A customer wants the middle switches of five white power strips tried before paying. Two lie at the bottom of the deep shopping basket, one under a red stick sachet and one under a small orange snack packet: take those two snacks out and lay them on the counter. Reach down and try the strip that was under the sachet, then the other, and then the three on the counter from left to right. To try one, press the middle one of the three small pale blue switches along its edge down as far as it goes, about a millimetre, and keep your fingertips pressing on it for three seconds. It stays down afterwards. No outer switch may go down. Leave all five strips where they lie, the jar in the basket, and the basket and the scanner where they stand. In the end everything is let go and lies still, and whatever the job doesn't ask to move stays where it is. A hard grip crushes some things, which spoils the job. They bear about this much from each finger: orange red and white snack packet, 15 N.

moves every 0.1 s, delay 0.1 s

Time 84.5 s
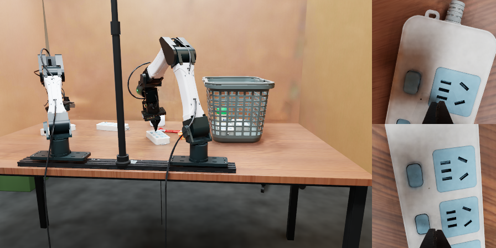C513 R472582577510596526595483526000 L342583620501596527594508466000

L520446519509486506500
L528448521510486506500
L532447522511485506500
L537446523511483506500
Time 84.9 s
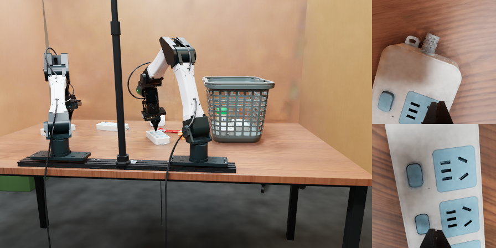C513 R472582577510596526595483526000 L352581624495597526597511478000

L529448519511485505500
L529451518511484504500
L529450518512483505500
L536450520513482505500
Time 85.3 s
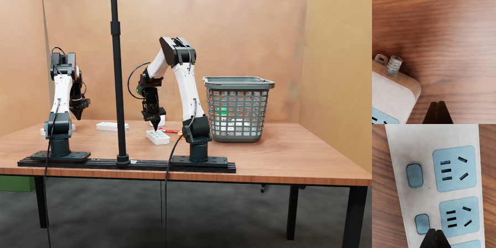C513 R472582577510596526595483526000 L363580627490596525599512490000

L531450519513485504500
L531450519513485504500
L531451519514483504500
L536455519514481504500
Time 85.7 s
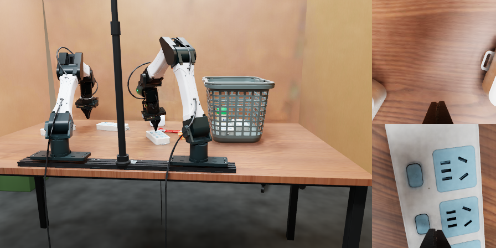C513 R472582577510596526595483526000 L375578631485595527599515502000

L532461515512485503500
L532466514512485503500
L532473513511483503500
L538477513511482503500
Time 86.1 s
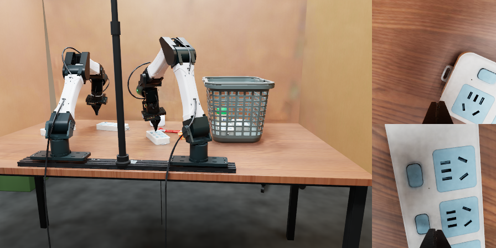C513 R472582577510596526595483526000 L386575633480594530598516513000

L532478511511485503500
L529485510511486503500
L522488509511486503500
L521492510511486503500
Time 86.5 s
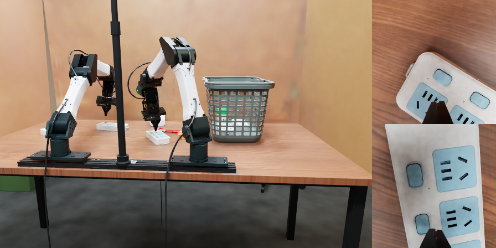C513 R472582577510596526595483526000 L398577635474592530595518526000

L522493509510488502500
L517488508509491502500
L509487508508493502500
L504485508507495502500
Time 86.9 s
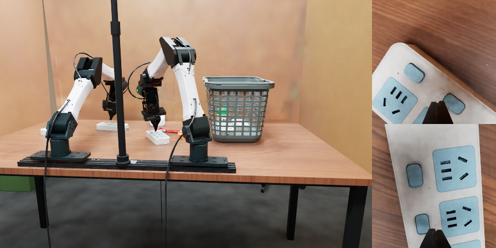C513 R472582576510596526595483526000 L403583634471591529592519533000

L502485508507497502500
L503485508506498502500
L503486506505498502500
L503489505504498502500
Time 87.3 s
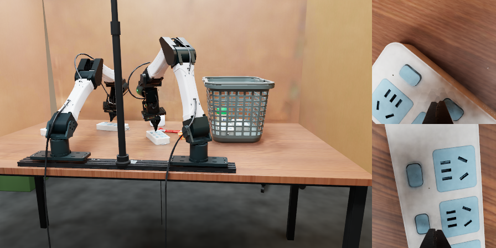C513 R472582576510596526595483526000 L403585635470591528592519535000

L503489505504498502500
L503486506505498502500
L503486506505498502500
L503486506505499502500
L503486506505499502500
L503486505505499502500
L503486505505499502500
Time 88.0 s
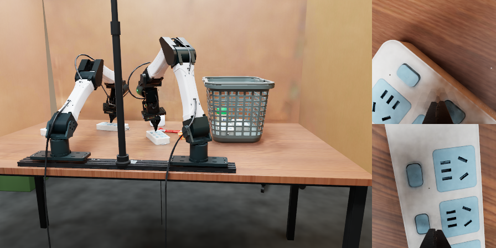C513 R472582576510596526595483526000 L403586635470591528592519535000

L504486504504499502500
L504487503503499501500
L502488504503499500500
L500488503
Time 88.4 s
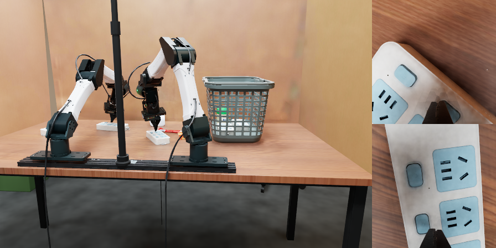C513 R472582576510596525595483526000 L404585635468590530591520536000

L499491502
L499492501
L500492502
L500494501
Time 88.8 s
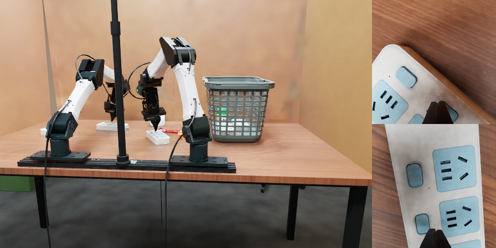C513 R472582576510596525595483526000 L404584636468590530591520537000

L500494501
L500496501
L499496500
L500496501
L500496500
L500496500
L500497500
L499497500
L499497500
L500497500
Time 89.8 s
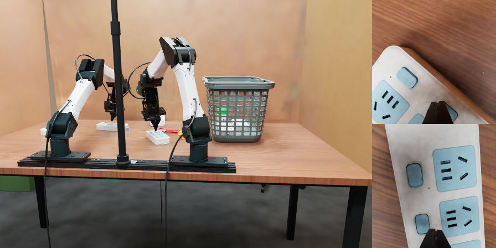C513 R472582576510596525595483526000 L404583636468590530591520537000

hold
hold
hold
hold
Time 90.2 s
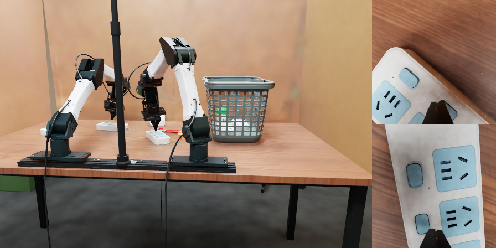C513 R472582576510596525595483526000 L404582636468590531591519537000

L501504500
L502506501499500501500
L502509500498500501500
L502512500
L502513500497500501500
L502515500497500501500
L502517500497500501500
L502523498496500501500
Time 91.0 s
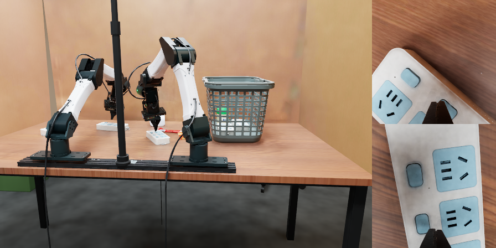C513 R472582576510596525595483526000 L404581636468590531591519537000

L502526497495500501500
L502526497495501501500
L502526497495501501500
L502526496495501501500
L502526496495501501500
L502526496495501501500
L502526496494500501500
L502521496495500501500
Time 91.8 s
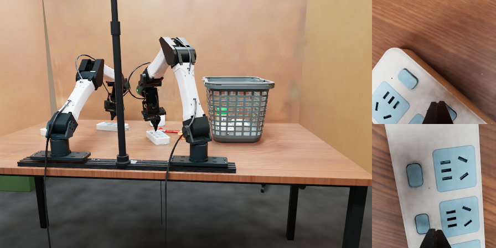C513 R472582576510596525595483526000 L404584636468590530591520537000

L502509498
L502507498
L501507498
L501507498
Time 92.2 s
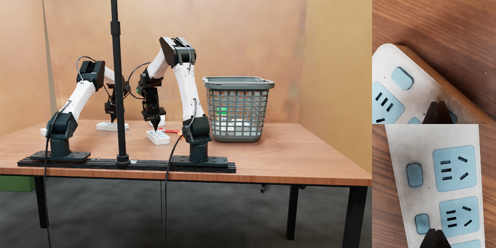C513 R472582576510596525595483526000 L404586636467590529591522537000

L501507498
L501507498
L501507498
L501507498
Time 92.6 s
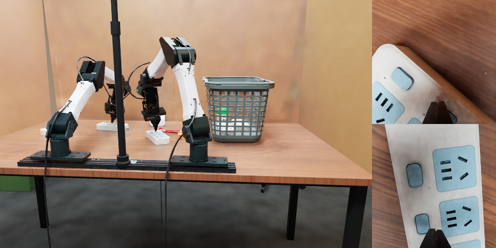C513 R472582576510596525595483526000 L404586636467590529591522537000

L501507498
L502507498
L501507498
L501507498
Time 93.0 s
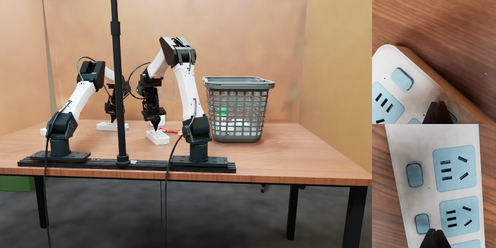C513 R472582576510596525595483526000 L404586636467590529590522537000

L501507497
L501507497
L501507497
L501507497
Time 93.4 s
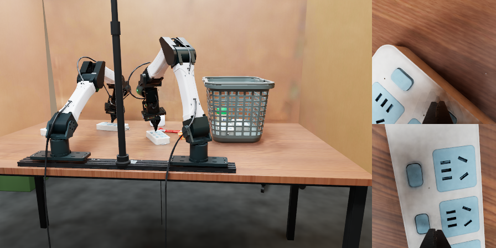C513 R472582576510596525595483526000 L404586636467590529590522537000

L501507497
L501507497
L501507497
L501507497
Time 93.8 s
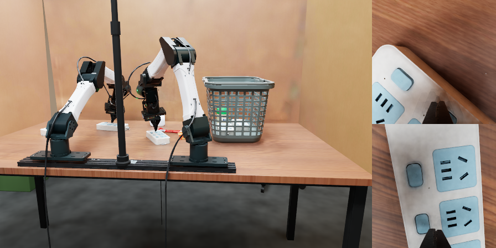C513 R472582576510596525595483526000 L404586636467590529590522537000

L501507497
L501507497
L501507497
L501507497
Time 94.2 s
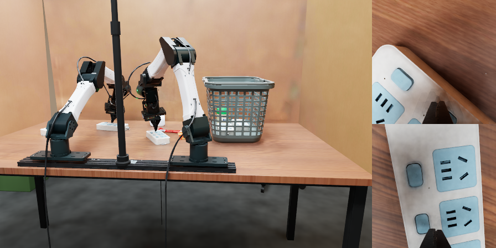C513 R472582576510596525595483526000 L404586636467590529590522537000

L501507497
L501507497
L501507497
L501507497
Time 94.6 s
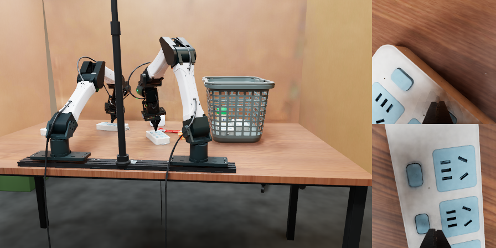C513 R472582576510596525595483526000 L404586636467590529590522537000

L501507497
L501507497
L501507497
L501507497
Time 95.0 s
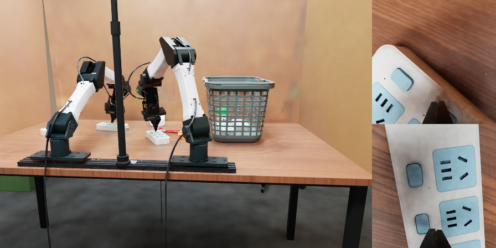C513 R472582576510596525595483526000 L404586636467590529590522537000

L502507497
L501507497
R498501501 L502497499500500499500
R497502502 L502488501502500498500
R495502504 L502477502505500498500
R494503504 L503466504507500497500
R493504505 L502453496506500498500
R492504506 L501442490504500498500
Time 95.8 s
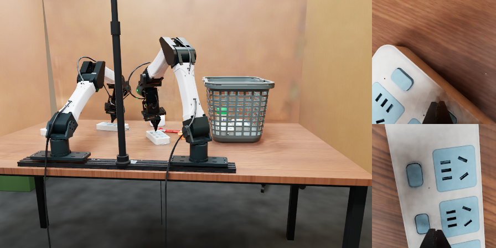C513 R472582576510596525595483526000 L404586636467590528591522536000

R491504506 L501434488505500498500
R491504506 L501430492508500498540
R492503506 L501431496509500498540
R492503505 L501437495509500498540
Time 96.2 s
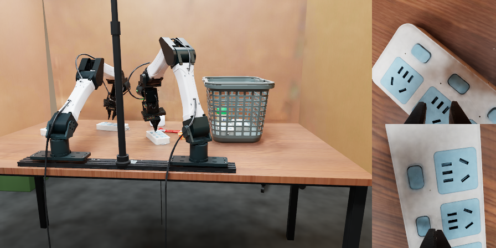C513 R472583577510596525595483526000 L404578630466592522591525534039

R492503505 L501443497509500498540
R493503505 L500446497509499498540
R495503503 L500449497508499499530
R497501502 L501451498509499498514
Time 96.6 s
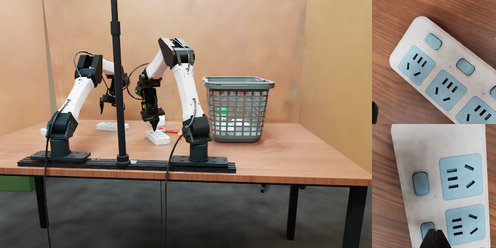C513 R470583578510596525595484526000 L403574627466592521591526534093

R498500501 L501450500510500498505
L500449499510500498500
L500450498509500499500
L500454499509500499500
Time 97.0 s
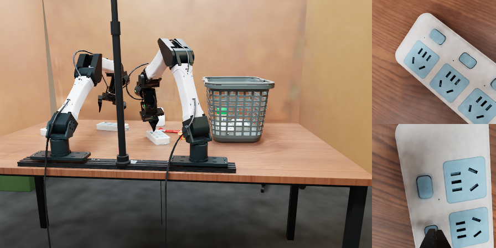C513 R470583578510596526595484526000 L404571626467592521591525534097

L500457501509500499500
L500457502510500498500
L500457503510499498500
L499457502510499499500
L500458503510499499500
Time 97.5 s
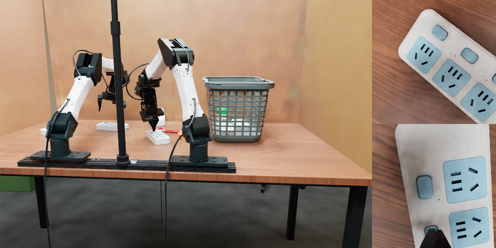C513 R470583578510596525595484526000 L404570625466592520591526534097

L500461503509500499500
L500469503507500499500
L499482501504500500500
L499494500
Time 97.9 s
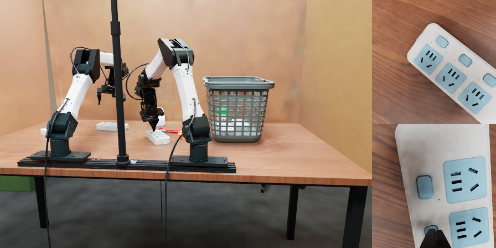C513 R470583578510596525595484526000 L404561626468591527591522536097

L499501499
L499503499
L499503500
L499503500
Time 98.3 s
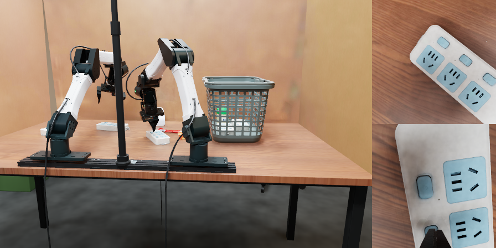C513 R470583578510596525595484526000 L403560626467590527591522536097

L499503500
L500503500
L500503500
L500503500
L500502500
L500503500
L500502500
L500503500
L500502500
L500502500
L500502500
R500501500 L500502500
R501503499 L500502500
R501505499499500499500 L500502500
R501508498 L500502500
R501508498 L500502500
R501506498499500499500 L500502500
R502507497498500499500 L500502500
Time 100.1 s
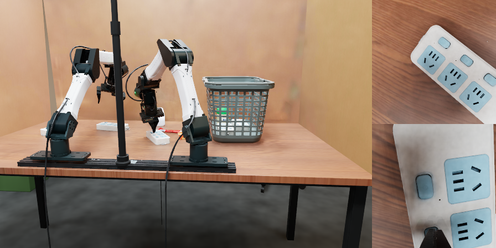C513 R470585578511596524595483526000 L403560626467590527591522536097

R503509496
R503509496498500499500
R503508496
R503507496
R503507496
R503507496
R503507496
R503507496
R503507496
R503506496
R502506496
R502506496
R503506496
R503506496
R503507496
R503506496
R503506496
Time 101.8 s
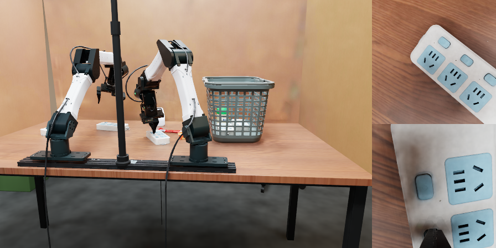C513 R470586578511596524595482526000 L403560626467590527591522536097

R503506496
R503506496
R503506496
R503506496
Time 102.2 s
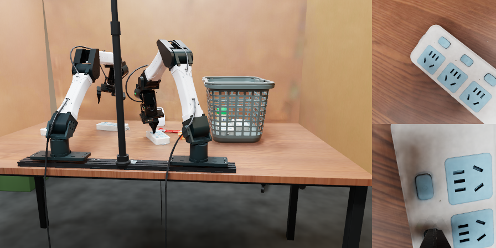C513 R470586578511596524595482526000 L403560626467590527591522536097

R503506496
R503506496
R503506496
R503506496
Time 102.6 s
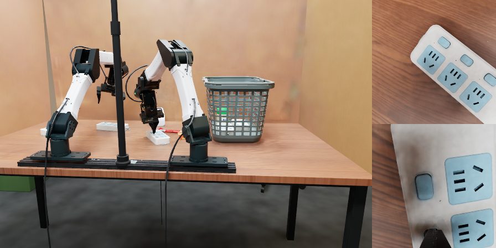C513 R470586578511596524595482526000 L403560626467590527591522536097

R503506496
R503506496
R503506496
R503506496
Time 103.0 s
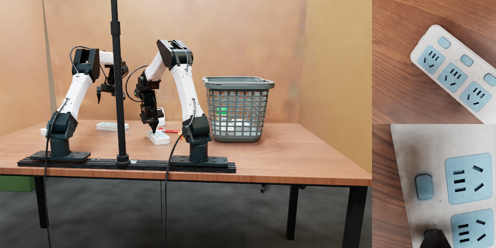C513 R470586578511596524595482526000 L403560626467590527591522536097

R503506496
R503506496
R503506496
R502506496
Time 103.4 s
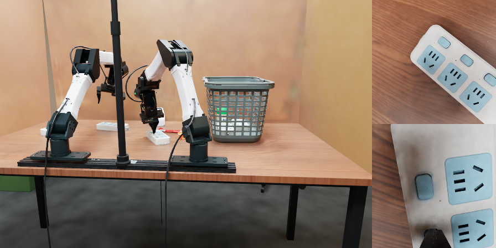C513 R470586578511596524595482526000 L403560626467590527591522536097

R503506496
R503506496
R503506496
R503506496
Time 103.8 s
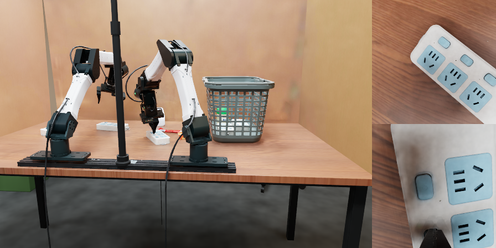C513 R470586578511596524595482526000 L403560626467590527591522536097

R503506496
R503506496
R503506496
R503506496
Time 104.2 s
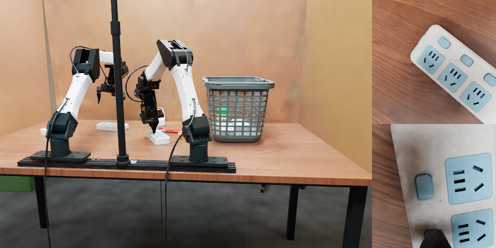C513 R470586578511596524595482526000 L403560626467591527591522536097

R503506496
R503506496
R503506496
R503506496
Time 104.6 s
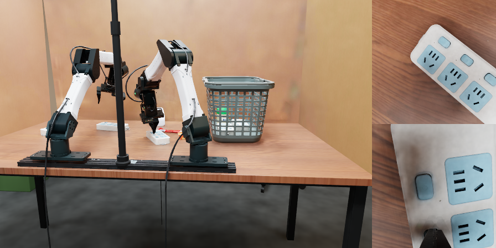C513 R470586578511596524595482526000 L403560626467591527591522536097

R503506496
R503506496
R501497498500500500500
R500487500503500502500
R499476502505500504500
R497466503508500506500
R502450496506500504500
R506437488503500502500
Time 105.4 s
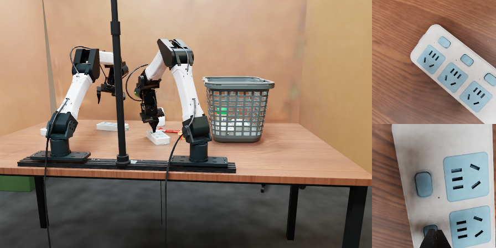C513 R470582577510596525595483526000 L403560626467591527591522536097

R511430478500500500540
R510425479501500501540
R504441489504500503540
R498460500507500505540
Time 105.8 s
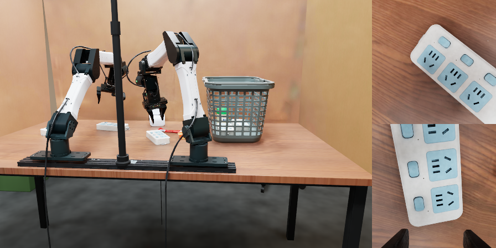C513 R476566567516597517594480528048 L403560626467591527591522536097

R496476504506501504540
R497481502504501503529
R496481503504501504514
R496481503505500504505
